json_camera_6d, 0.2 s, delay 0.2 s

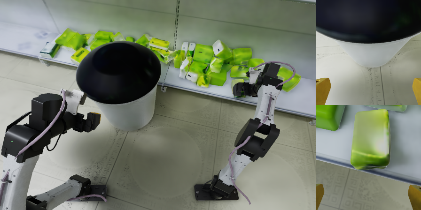R 453 -71 959, 3 1 100, 100 4 -3, 94. L -269 26 696, 27 -26 93, 94 28 -19, 88. Camera 981, -1 -57 -82
{"right": {"position": [0.453, -0.071, 0.959], "rotation": [0.042, -0.999, 0.013, 0.999, 0.042, -0.027], "gripper": 0.094}, "left": {"position": [-0.269, 0.026, 0.696], "rotation": [0.211, -0.926, -0.314, 0.941, 0.279, -0.192], "gripper": 0.088}}

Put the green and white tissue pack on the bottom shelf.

{"right": {"position": [0.452, -0.071, 0.959], "rotation": [0.040, -0.999, 0.011, 0.999, 0.040, -0.027], "gripper": 0.094}, "left": {"position": [-0.269, 0.026, 0.696], "rotation": [0.212, -0.925, -0.314, 0.940, 0.281, -0.192], "gripper": 0.088}}
